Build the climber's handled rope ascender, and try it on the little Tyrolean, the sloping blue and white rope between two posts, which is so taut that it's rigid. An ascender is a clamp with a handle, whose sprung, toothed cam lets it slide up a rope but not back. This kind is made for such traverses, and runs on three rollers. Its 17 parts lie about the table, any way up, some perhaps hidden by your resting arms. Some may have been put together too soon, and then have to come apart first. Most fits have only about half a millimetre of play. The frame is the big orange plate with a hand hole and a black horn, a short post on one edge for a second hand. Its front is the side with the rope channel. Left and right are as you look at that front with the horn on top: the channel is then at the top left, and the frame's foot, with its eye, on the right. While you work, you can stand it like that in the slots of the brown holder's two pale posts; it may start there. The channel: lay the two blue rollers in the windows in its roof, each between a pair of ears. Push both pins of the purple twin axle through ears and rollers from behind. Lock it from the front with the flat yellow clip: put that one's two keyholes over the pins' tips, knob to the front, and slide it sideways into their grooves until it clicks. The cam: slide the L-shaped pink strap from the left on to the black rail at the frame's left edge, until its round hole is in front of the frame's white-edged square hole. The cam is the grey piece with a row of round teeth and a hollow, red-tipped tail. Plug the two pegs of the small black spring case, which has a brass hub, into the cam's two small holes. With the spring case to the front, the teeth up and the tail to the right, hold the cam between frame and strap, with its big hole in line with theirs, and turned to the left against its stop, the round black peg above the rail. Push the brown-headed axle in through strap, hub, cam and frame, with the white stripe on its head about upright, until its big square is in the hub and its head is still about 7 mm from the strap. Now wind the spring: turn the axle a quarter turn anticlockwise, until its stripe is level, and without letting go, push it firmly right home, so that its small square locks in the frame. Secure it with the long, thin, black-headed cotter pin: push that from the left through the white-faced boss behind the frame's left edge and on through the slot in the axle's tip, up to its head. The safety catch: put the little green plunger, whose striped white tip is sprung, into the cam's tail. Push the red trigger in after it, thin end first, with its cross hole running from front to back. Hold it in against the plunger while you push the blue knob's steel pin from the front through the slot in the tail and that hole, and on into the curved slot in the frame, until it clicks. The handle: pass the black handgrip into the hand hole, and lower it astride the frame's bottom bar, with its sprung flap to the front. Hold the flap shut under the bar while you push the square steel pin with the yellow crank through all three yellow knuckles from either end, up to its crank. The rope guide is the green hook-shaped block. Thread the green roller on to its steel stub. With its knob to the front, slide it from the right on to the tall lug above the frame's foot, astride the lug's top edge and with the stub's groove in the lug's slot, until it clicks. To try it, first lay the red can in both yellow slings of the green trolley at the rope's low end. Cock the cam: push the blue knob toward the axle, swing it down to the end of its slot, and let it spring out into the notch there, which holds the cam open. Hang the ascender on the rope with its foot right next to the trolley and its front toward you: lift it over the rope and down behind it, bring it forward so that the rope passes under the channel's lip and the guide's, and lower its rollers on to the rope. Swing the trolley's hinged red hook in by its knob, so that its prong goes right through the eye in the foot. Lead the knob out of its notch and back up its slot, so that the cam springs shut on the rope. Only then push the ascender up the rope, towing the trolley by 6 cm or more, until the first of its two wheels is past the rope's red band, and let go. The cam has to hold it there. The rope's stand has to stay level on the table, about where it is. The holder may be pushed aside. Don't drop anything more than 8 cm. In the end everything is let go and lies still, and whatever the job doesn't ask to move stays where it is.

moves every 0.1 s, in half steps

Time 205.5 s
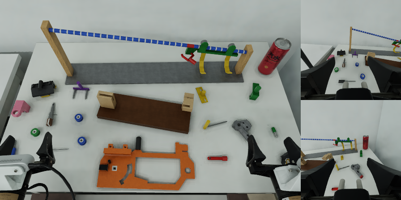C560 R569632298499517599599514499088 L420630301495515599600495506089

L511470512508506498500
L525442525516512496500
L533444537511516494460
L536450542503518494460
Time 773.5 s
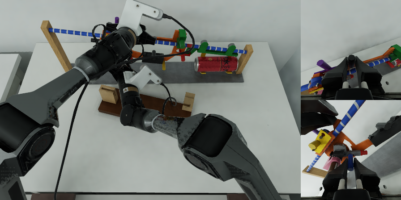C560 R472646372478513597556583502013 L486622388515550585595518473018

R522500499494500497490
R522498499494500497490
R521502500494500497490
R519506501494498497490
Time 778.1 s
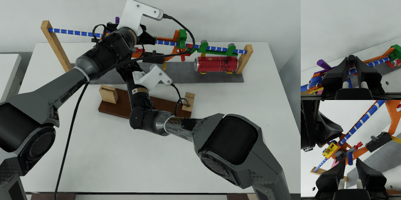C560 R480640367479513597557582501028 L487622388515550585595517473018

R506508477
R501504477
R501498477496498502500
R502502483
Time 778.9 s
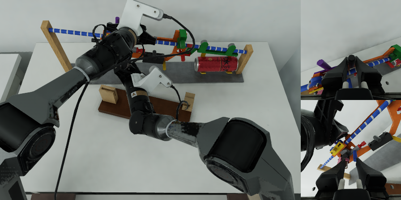C560 R479636362477512597556583504028 L487622388515550585595517473018

R504522495
R505520497
R504514498
R500510500
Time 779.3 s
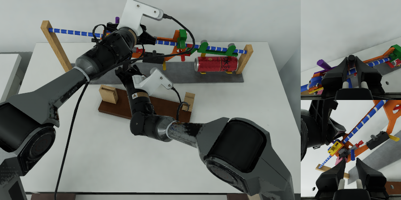C560 R480638362477513596556583502028 L487622388515550585595517473018

R500506500
R500506500
R500506500
R500506500
R500504500
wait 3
R509516475499500494500
R519530451499502489500
R538522448499496480500
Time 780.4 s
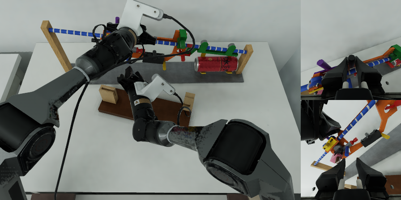C560 R482644357477518596561579500028 L487622388515550585595517473018

R549500456499488478500
R577474479506482468500
R598460498511478456500
R619460503513476443500 L487502500
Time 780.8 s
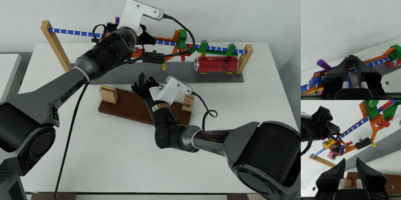C560 R492642352472521594572570505028 L487622388515550585595517473018

R630462497516476437500 L474504502
R636470483518476432500 L465502503
R637476473517478430500 L454500504
R624480466518482436500 L446500504
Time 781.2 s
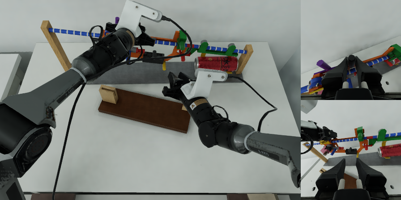C560 R514636350466525591589539522028 L487622387519549585594518469018

R612484463518486441500 L437498504497494499490
R590488466516490453500 L430498505497492499490
R574492470513494461500 L427498507496490500490
R551490482511498474500 L419496509496486500490
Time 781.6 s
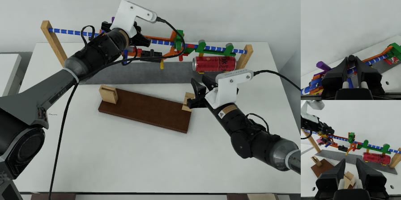C560 R531631342465526590594508534028 L484621387522548585592518466018

R538488491511500483500 L414496509495486498490
R523494501507502492500 L412496508495484498490
R515500508 L410494509495484498490
R510506511 L410496509495484498490
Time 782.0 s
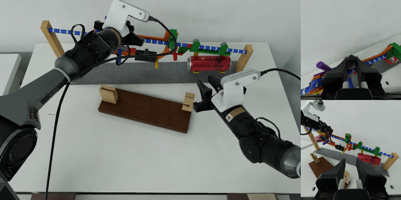C560 R534629340464525590593500537028 L479620387522548585592519466018

R511508512498506501500 L410494509495484498490
R511508512498506501500 L412492508495484498490
R511508512499506503500 L416492508496486500490
R507508510499506503500 L427494507497486499490
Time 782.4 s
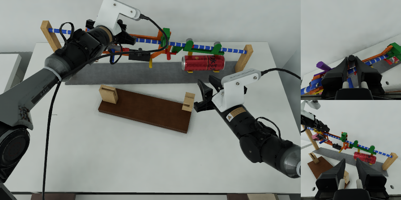C560 R534630340465525590593499536028 L473619387521549585592518467018

R505504509 L437496509497488499490
R503502505 L446498508497488499490
L447498507497488499490
L450498508497488499490
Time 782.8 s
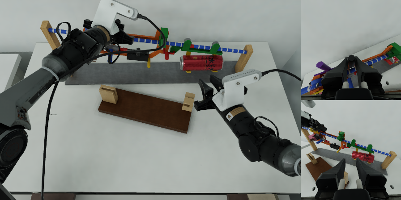C560 R535630341467525591594501534028 L472619387520549585593518467018

L450498508497488499490
L454498506497488499490
L465500507497490499490
L480502504496494497490
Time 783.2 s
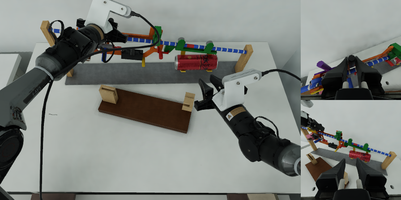C560 R535630341467525591594501534028 L467618387517550585594519471019

L491502505
L497502504
L502504504
L502502504
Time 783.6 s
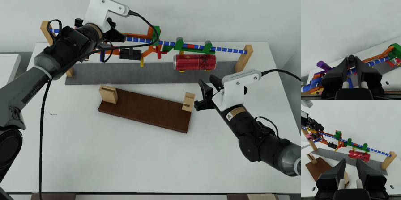C560 R535630341467525591594501534028 L466618387516550585594519471018

L502502504
L502502504
hold
hold
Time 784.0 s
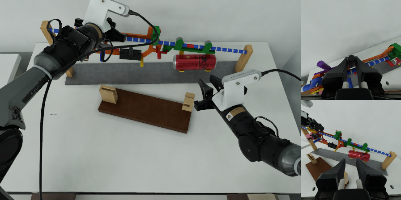C560 R535630341467525591594501534028 L466618387516550585594518471018

hold
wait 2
L503502501502500499520
L503502501502500499520
L503502501502500499515
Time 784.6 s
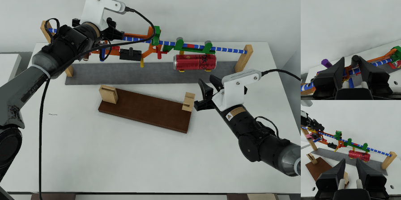C560 R535630341467525591594501534028 L464618388515550585596515475036

L516504496501506506500
L515504494502508508500
L515504494501506506500
L513504495500506504500
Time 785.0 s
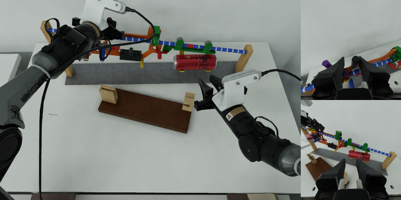C560 R535630341467525591594501534028 L464617389515549586595516474037

L509512479496504505500
L505516466493502504500
L502510456492502502500
L500500453494500501500
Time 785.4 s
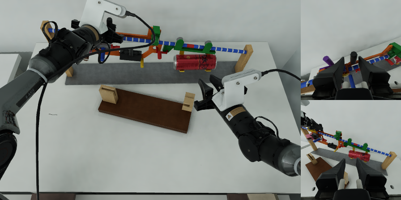C560 R535630341467525591594501534028 L464617385515550585594518472037

L494498451492498502500
L492502450490498503500
L479518439486494503500
L470532426480492504500
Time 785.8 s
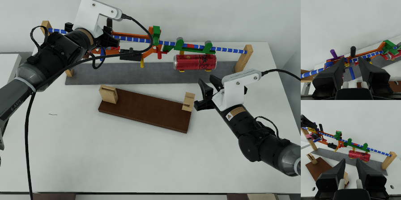C560 R535630341467525591594501534028 L461613376514551585595518473037

L444544407474488502500
L424548395471486502500
L414556385470486500500
L410564378468486499500
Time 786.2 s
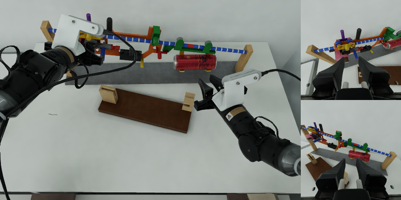C560 R535630341467525591594501534028 L450616359509559580596516478037

L419576373468486499500
L427584371465488498500
L439592372466490495500
L446596372465492494500
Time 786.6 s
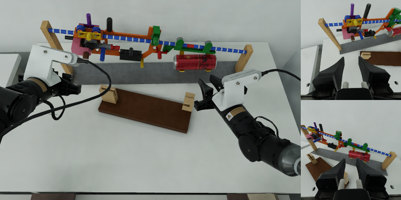C560 R535630341467525591594501534028 L437622338505567574598512482037

L462592385469494494500
L473588394471496493500
L484576414476498493500
L491570428480498492500
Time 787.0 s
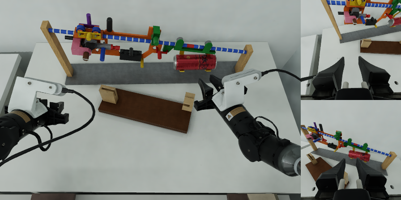C560 R535630341467525591594501534028 L432628324506570571598508484037

L496556450483500493500
L500546466486500494500
L503542480484500495500
L505542488482500496500
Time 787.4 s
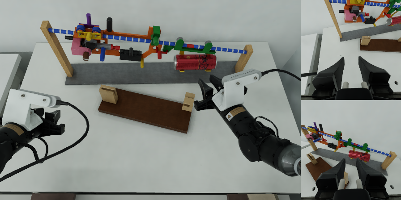C560 R535630341467525591594501534028 L430629318507568573598507484037

L507544492480498497500
L507546492479498495500
L505546493479498495500
L505546493478500498500
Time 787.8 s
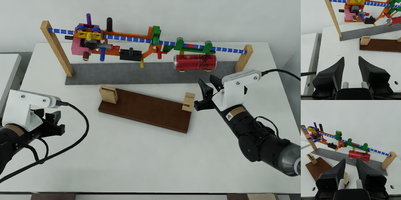C560 R535630341467525591594501534028 L431630317507569572599506484037

L504540495481500499500
L503530496487500498500
L503516496493500499500
L502508499
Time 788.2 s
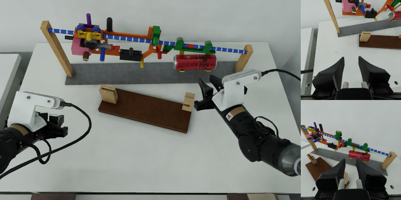C560 R535630341467525591594501534028 L431634316508573568598504483037

hold
hold
hold
hold
hold
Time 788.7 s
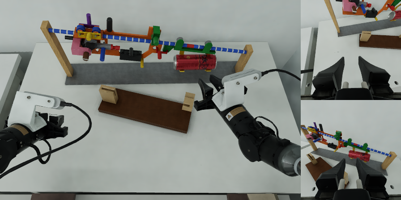C560 R535630341467525591594501534028 L431635316508574567599504484037

hold
hold
hold
hold
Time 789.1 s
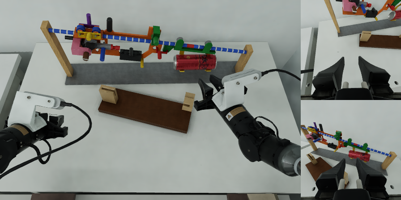C560 R535630341467525591594501534028 L431635316508574567599505484037

hold
hold
hold
hold
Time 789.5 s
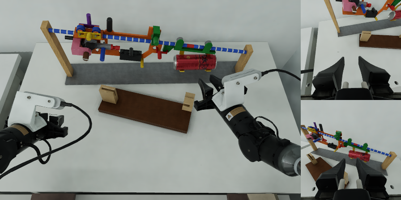C560 R535630341467525591594501534028 L431635316508574567599505483037

hold
hold
hold
hold
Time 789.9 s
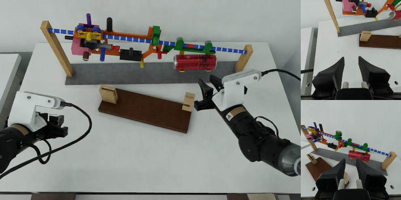C560 R535630341467525591594501534028 L431635316508574567599505483037

done
